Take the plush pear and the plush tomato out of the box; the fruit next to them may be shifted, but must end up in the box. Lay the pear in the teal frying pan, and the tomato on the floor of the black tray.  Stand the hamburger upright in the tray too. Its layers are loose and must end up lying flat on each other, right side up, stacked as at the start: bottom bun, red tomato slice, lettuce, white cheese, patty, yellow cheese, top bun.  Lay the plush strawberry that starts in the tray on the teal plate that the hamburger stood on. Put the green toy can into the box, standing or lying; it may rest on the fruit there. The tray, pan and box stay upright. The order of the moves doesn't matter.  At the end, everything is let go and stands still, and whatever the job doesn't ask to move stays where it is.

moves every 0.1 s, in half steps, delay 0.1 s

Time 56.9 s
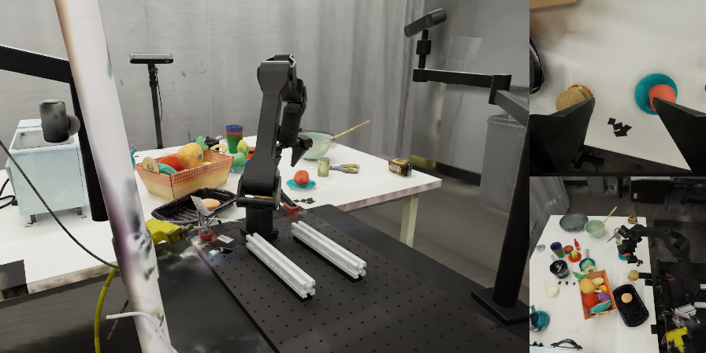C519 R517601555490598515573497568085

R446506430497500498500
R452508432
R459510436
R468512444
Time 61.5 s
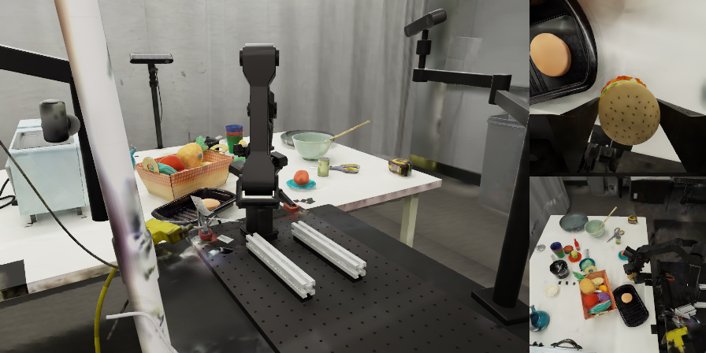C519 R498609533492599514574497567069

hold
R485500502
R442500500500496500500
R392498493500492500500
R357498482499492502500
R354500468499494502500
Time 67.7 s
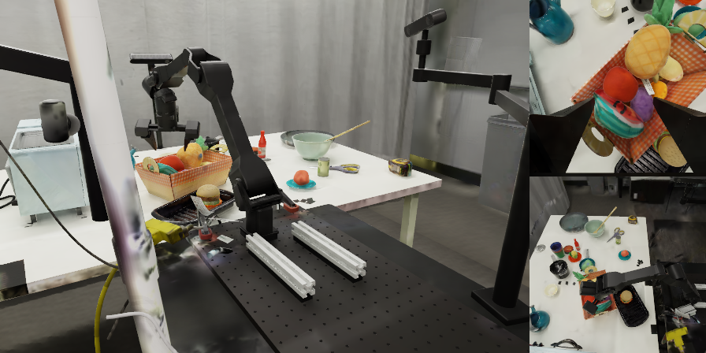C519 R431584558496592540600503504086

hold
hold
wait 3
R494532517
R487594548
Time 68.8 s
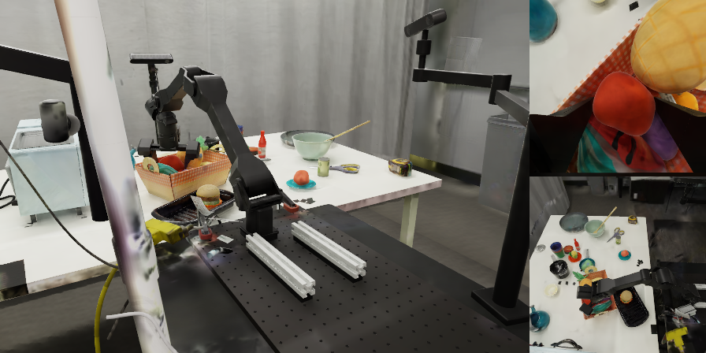C519 R429601566497592540600503501086

R500498500
hold
hold
R500500500500500500460
R498500499500500500460
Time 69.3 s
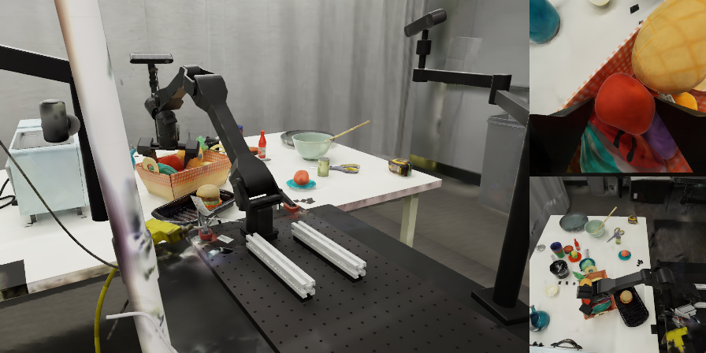C519 R429601566496591540600503501079

R500500500500500500474
R502500501500500500478
R500500500500500500478
R498500499500500500478
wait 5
R500474493
R503414479
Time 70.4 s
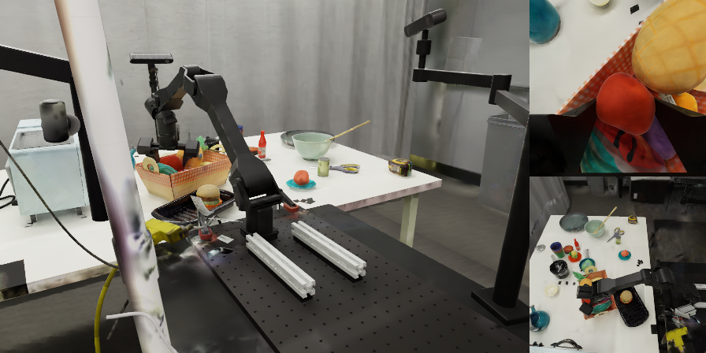C519 R429600566496592540600503502068

R507368465
R507384465
R507444481
R503490495
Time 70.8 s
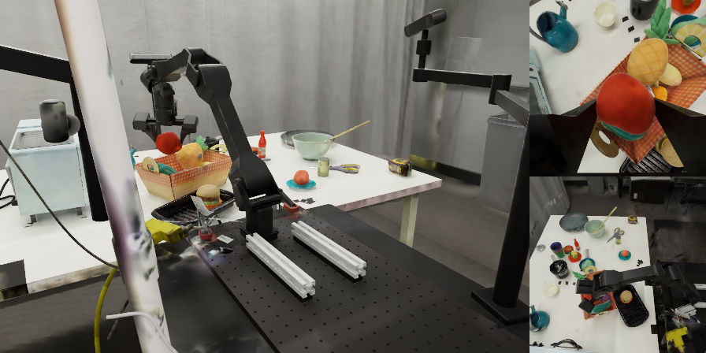C519 R429580561496591541600504502068

hold
hold
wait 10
R500500496500498500490
R504496481498496499490
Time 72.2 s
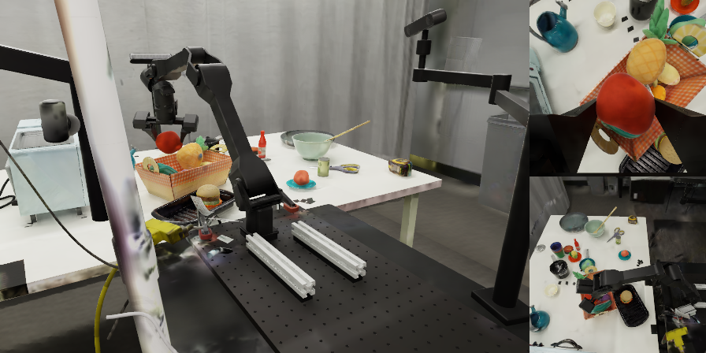C519 R430579560496591540600504502068

R509492461497492498490
R513490440497488498490
R519492425497486498490
R524492414497484498490
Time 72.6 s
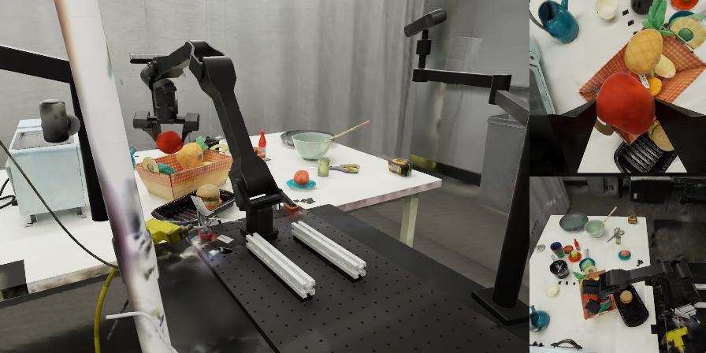C519 R432577552495592539600503507068

R530496408494484499490
R534504404494484499490
R538510406494484499490
R537514415497484498490
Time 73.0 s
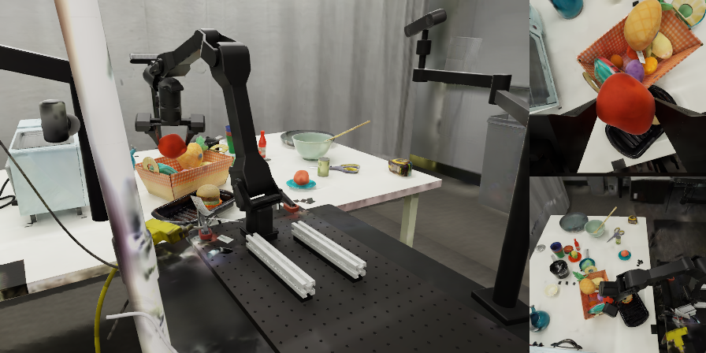C519 R438576533492593535598502518068

R532516428498488499490
R524514444498490499490
R515508467498494499490
R505504487
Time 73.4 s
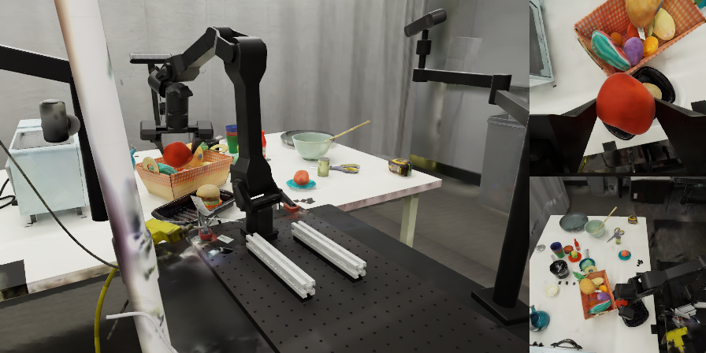C519 R444579520490594533597502525068

R502502497
hold
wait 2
R498512496
R499538490
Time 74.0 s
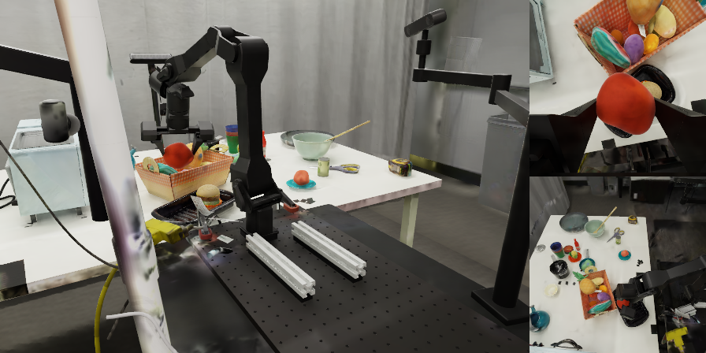C519 R444579519490594532597502526068

R497568482
R499592471
R507604462
R512602456
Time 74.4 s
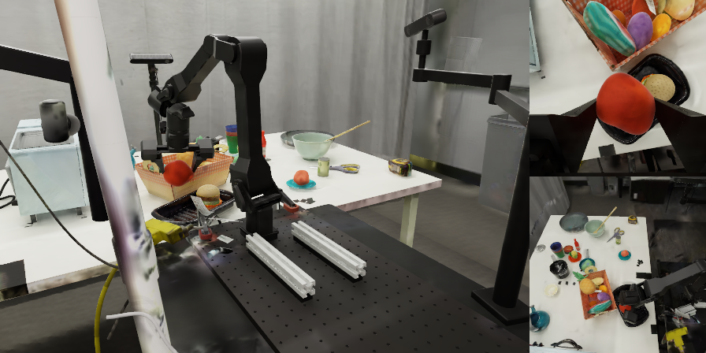C519 R444593515489594532596502527068

R519590453
R520570459
R514542473
R506516490
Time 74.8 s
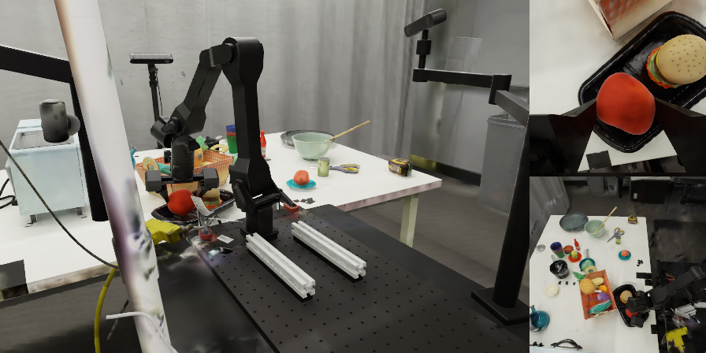C519 R448609506489594532596502527068

hold
hold
hold
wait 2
R500500500499500502519
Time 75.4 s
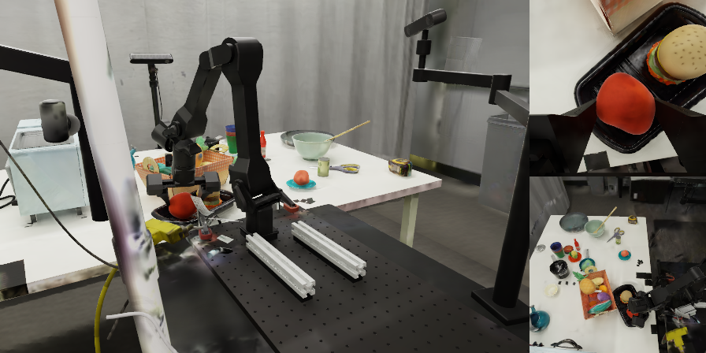C519 R448610506490594532596502527068

R500500500499500502519
R498498499500500500516
hold
hold
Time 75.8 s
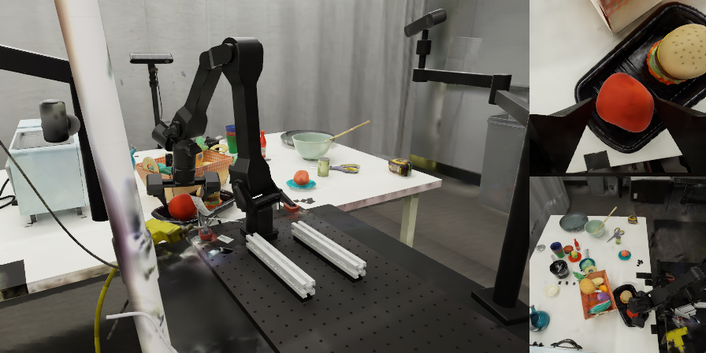C519 R448610505489594532596502527085

hold
hold
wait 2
R501490503
R505466508
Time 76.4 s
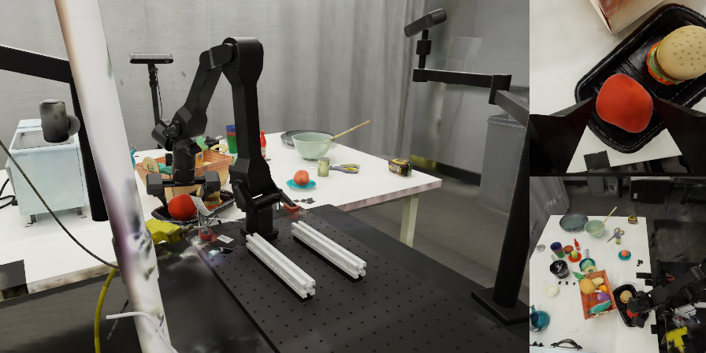C519 R448610506489594533596502526085

R511438513
R516422512
R518426509
R514448504
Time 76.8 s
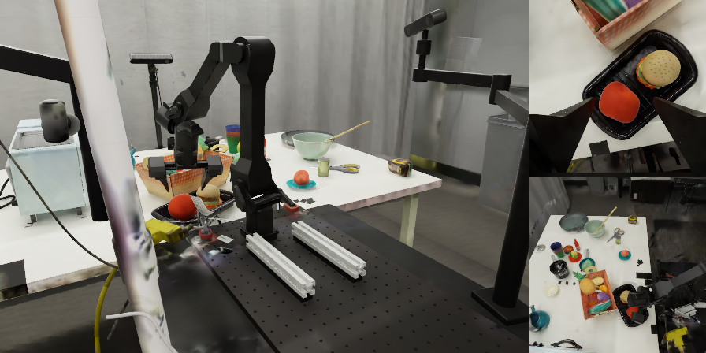C519 R450597508490594533597502526085

R507478500
R501496498
hold
hold
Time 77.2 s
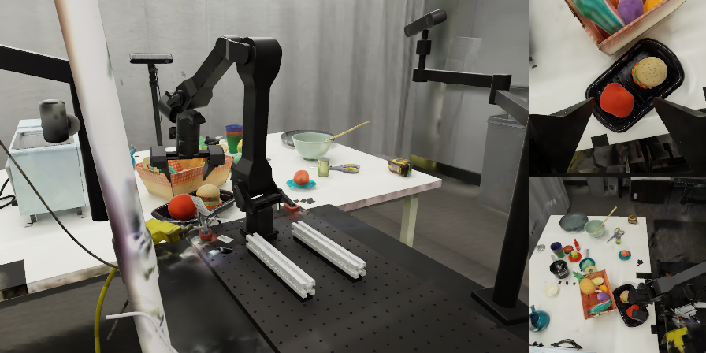C519 R452593509489594533597502526085

hold
R502500508
R505496531502504501500
R510488564503510502500
R518484597505516503500
R534482626506520501500
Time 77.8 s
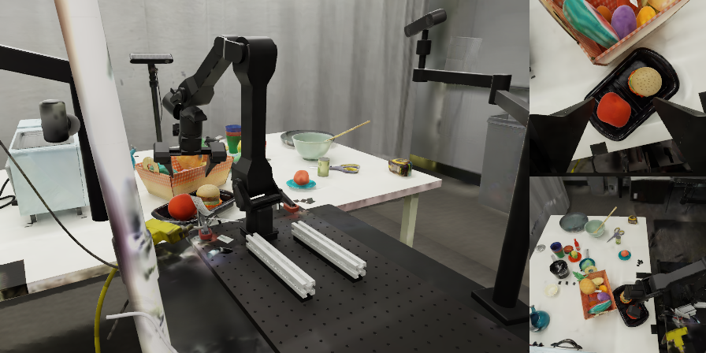C519 R453591517490593534598503521085

R555484650509522501500
R582486666512526500500
R613492673512528500500
R645496674513530498500
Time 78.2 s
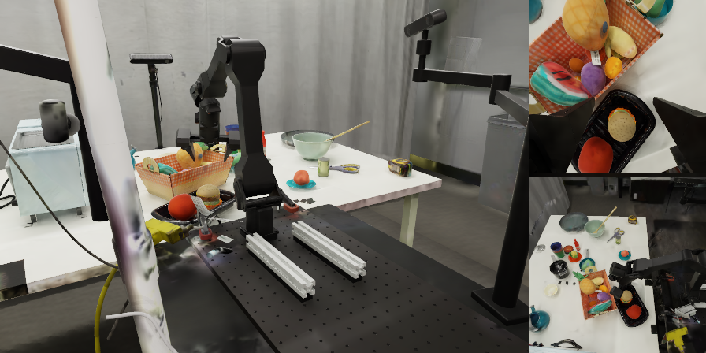C519 R466589548496591541600503505085

R676506662512530496500
R700512641512530496500
R716518618511528493500
R719522590510526492500
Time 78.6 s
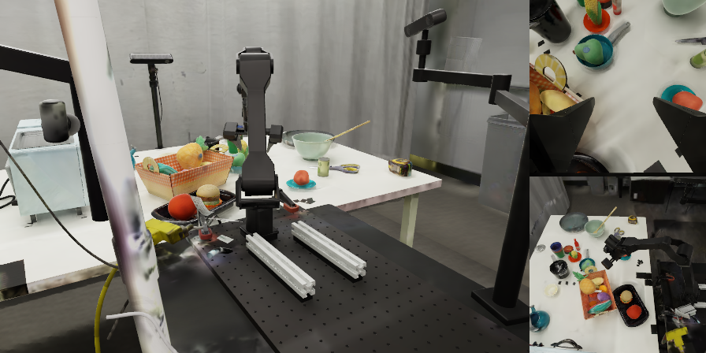C519 R502591579507587548599501484085

R711522564510524492500
R693524536509522493500
R662522518506518494500
R622518506503512495500
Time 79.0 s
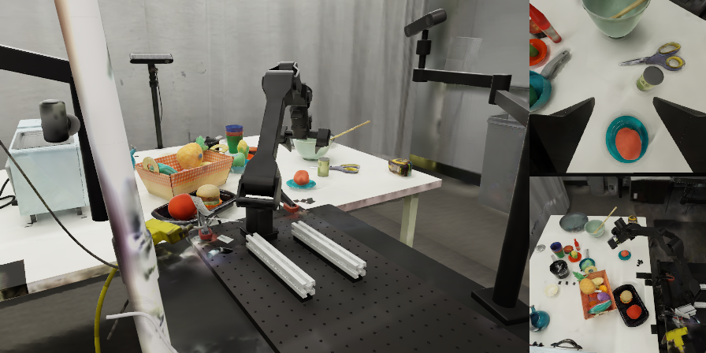C519 R544596591520584551594498467085

R572510501502508497500
R528504500
hold
hold
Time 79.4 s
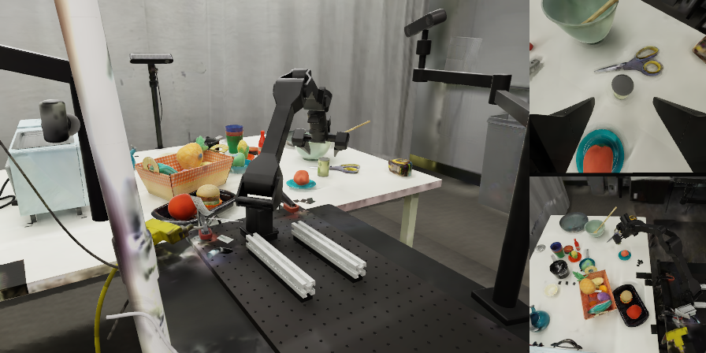C519 R556598591524583551593496463085

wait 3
R504516512
R515550537
R524578554
R518570544
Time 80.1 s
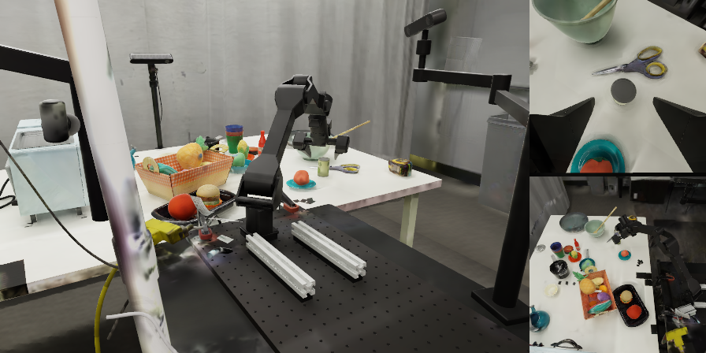C519 R558604596524583551593496463085

R510534518
R501506505
hold
hold
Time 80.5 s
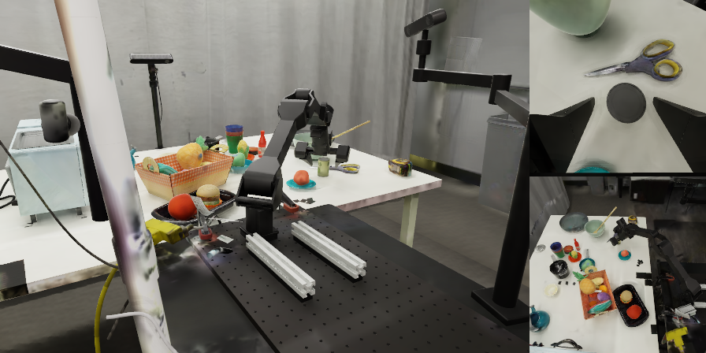C519 R560611599524583551593496463085

hold
hold
R500502500500500500460
R500500500500500500460
R500500500500500500460
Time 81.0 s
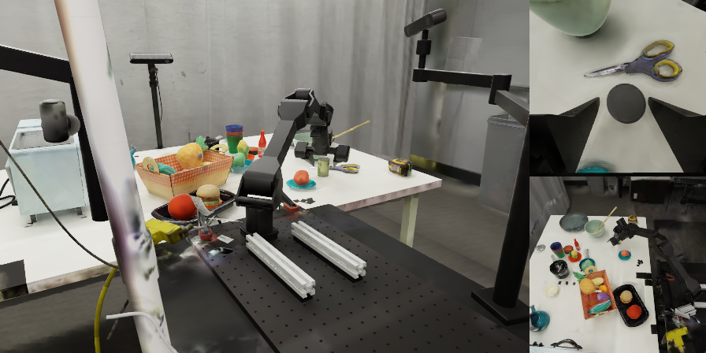C519 R560611599524583551593496463060

R500500500500500500473
R500502500500500500483
R499502502500500500486
R503500499500500500486
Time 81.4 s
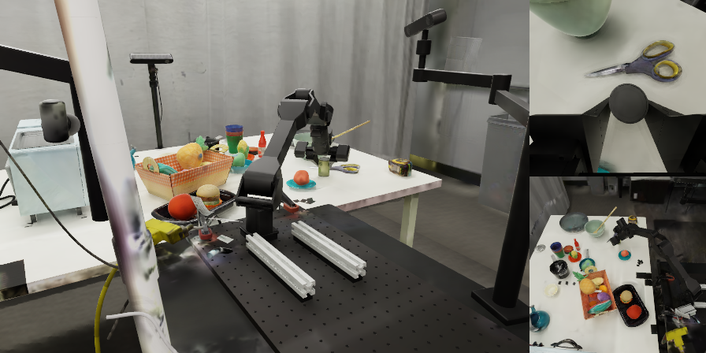C519 R560611599523583551593496463036

R501500498500500500486
hold
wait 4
R489484498
R465446488
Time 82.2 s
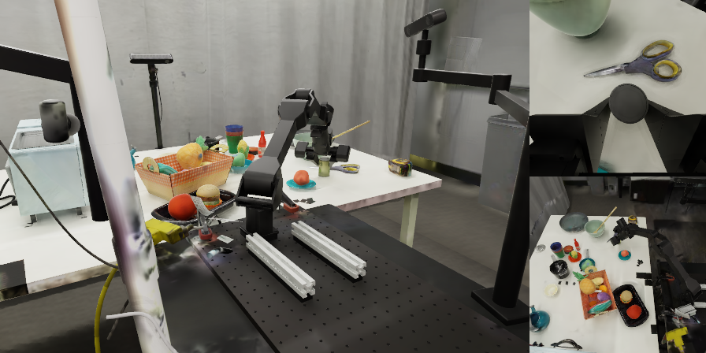C519 R560611599523583551593496463036

R435404473
R414378457
R410378444
R424402440
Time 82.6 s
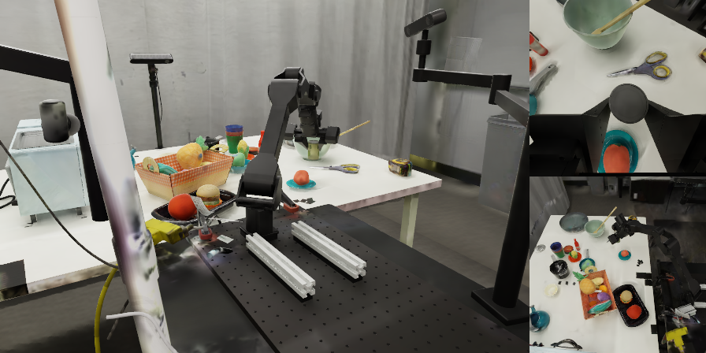C519 R547591594523582551593497463036

R451440454
R483476478
R499496495
hold
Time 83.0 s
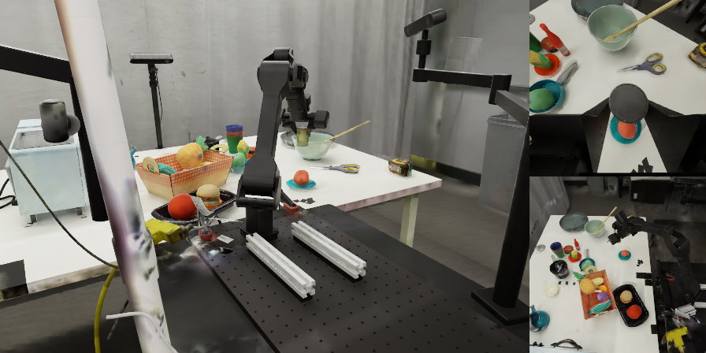C519 R538580587524582552593496463036

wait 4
R485500502499498502490
R443496513498496503490
R383490523497490505490
R328484525495486504490
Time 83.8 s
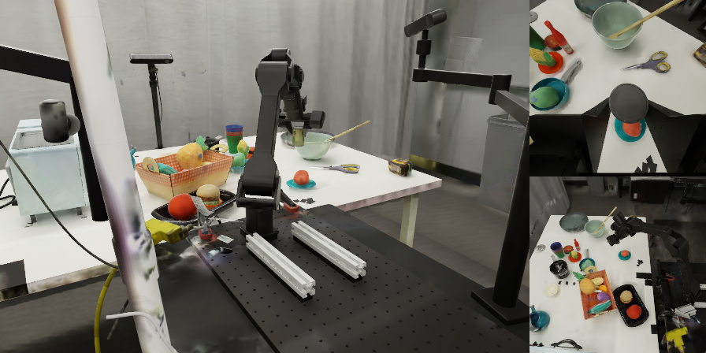C519 R531580588522583551594497465036

R286480514494484506490
R259476493494482506490
R248476470494480506490
R250476446493480503490
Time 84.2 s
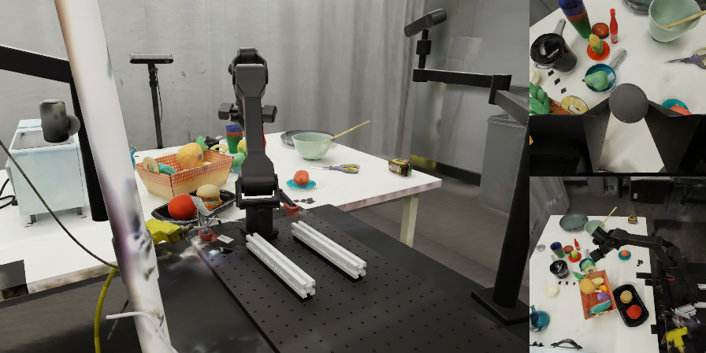C519 R487576589513586550597499476036

R264474426493482503490
R295476414495484501490
R333478414497486501490
R377484426500488500490
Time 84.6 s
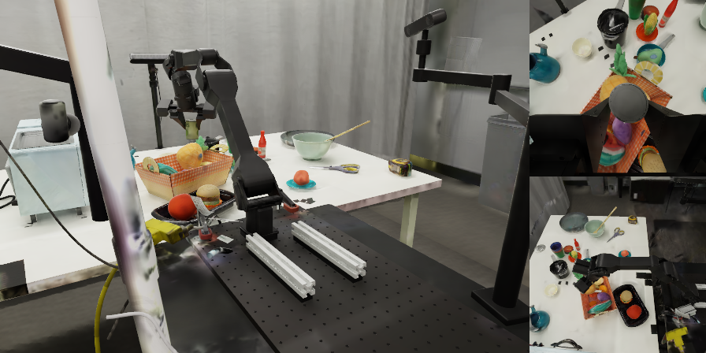C519 R442571574506588547599499489036

R428492452500492500490
R474494482
R498496499
R503498502
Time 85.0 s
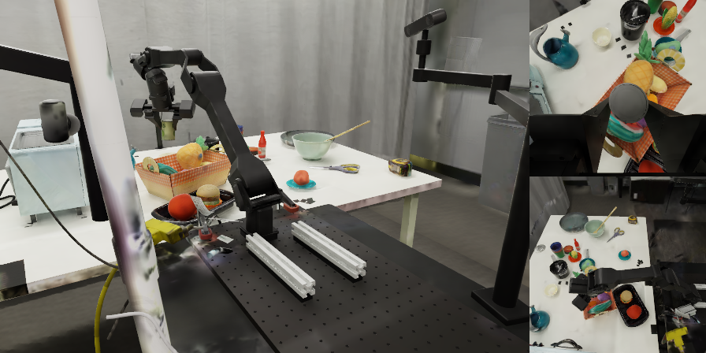C519 R429569566504588548600499494036

hold
hold
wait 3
R498518503
R495566509497502498490
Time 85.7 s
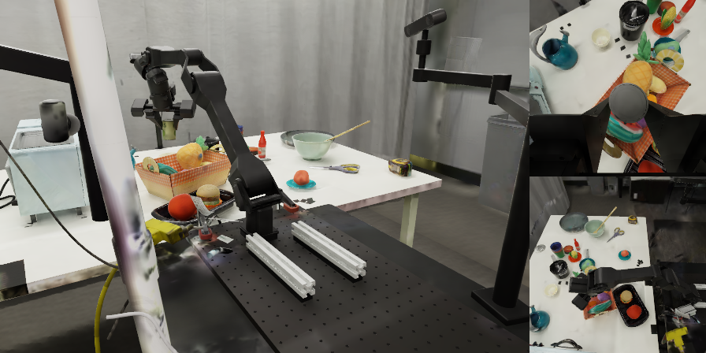C519 R430570566504588548600499493036

R492618509495500497490
R496648502493500496490
R501642494493500496490
R504594493
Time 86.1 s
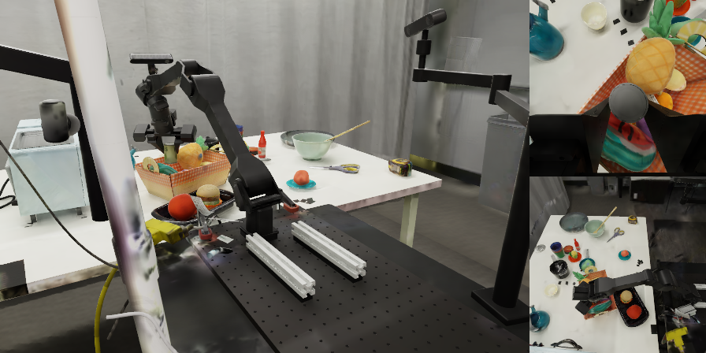C519 R429593567506589545600496493036

R502538497
R497506498
hold
hold
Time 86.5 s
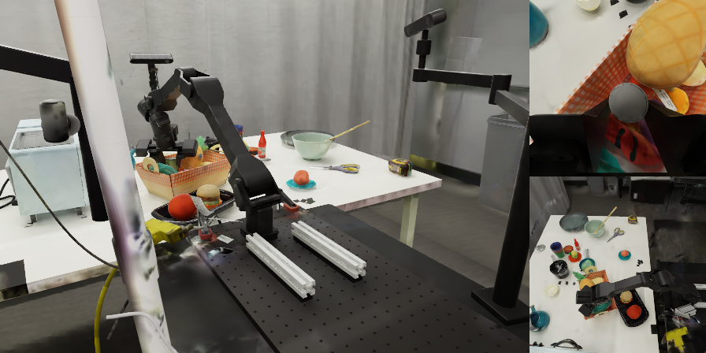C519 R430601566507590544600496493036

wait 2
R500498500500500500528
R501498498500500500528
R500498500499500502522
hold
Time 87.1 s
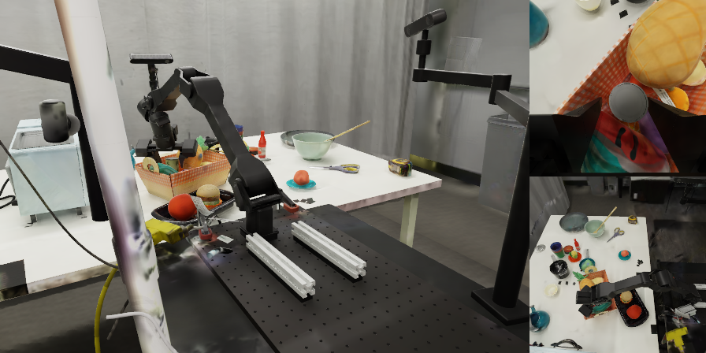C519 R430601566507590544600496493064

R499496502
hold
hold
hold
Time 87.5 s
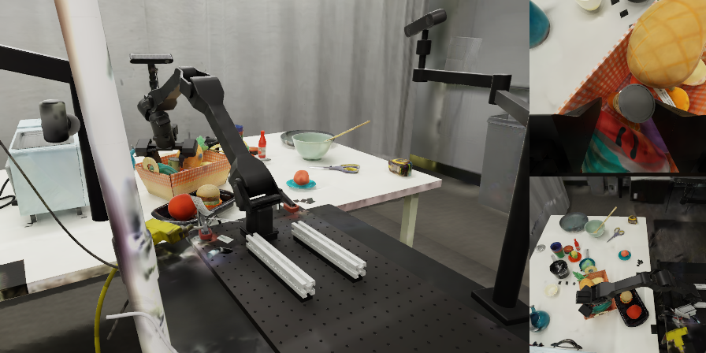C519 R429600566506590543600496493064

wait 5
R498474492
R497418470
R498370452
R501384456
R502446478
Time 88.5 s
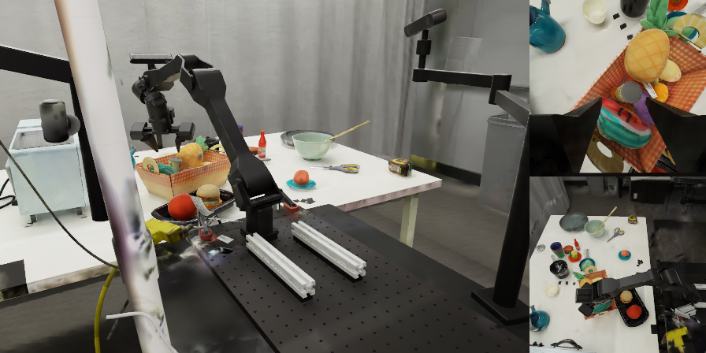C519 R429580559506590544600497494064

R500492496
R500504500
hold
hold
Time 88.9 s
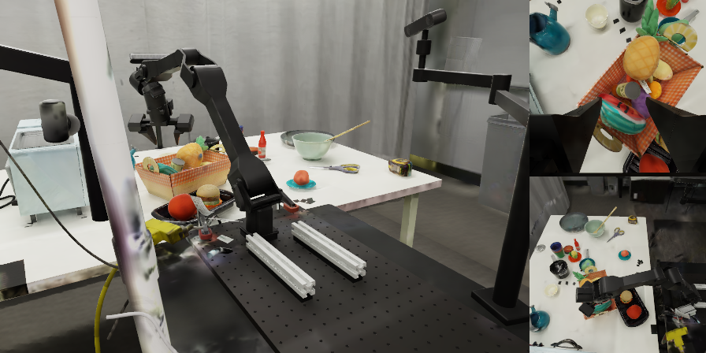C519 R429579558506590543600496493064

hold
hold
hold
hold
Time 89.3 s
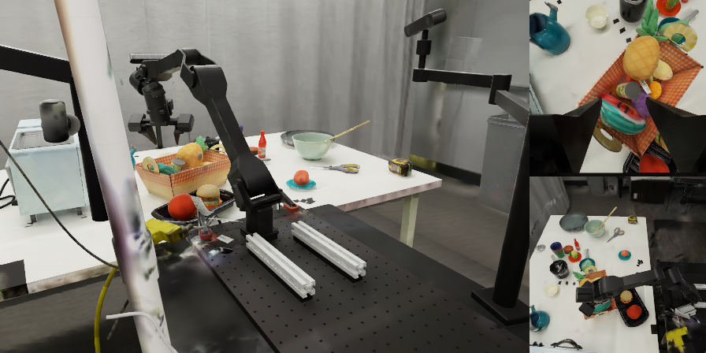C519 R429579558506590543600496493064

hold
hold
hold
hold
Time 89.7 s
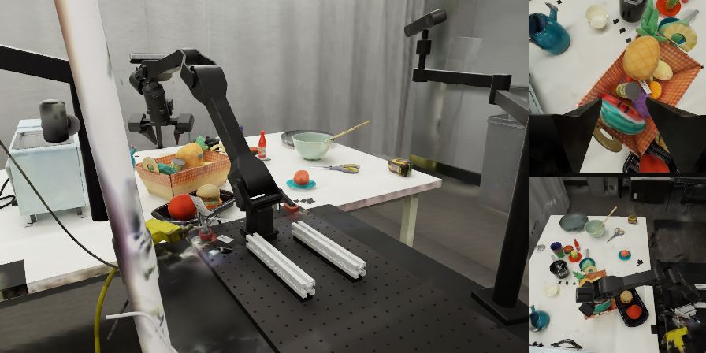C519 R429579558506590543600496493064

hold
hold
hold
hold
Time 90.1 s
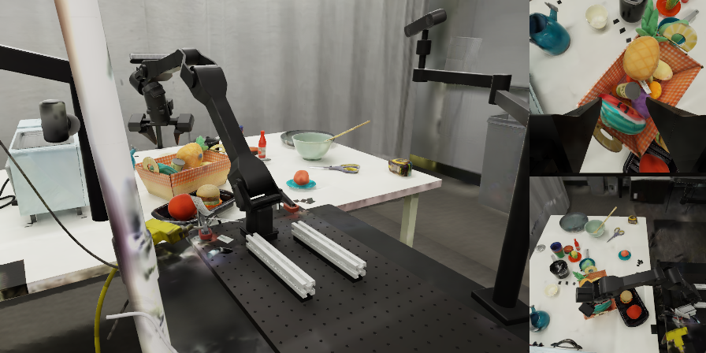C519 R429579558506590543600496493064

done
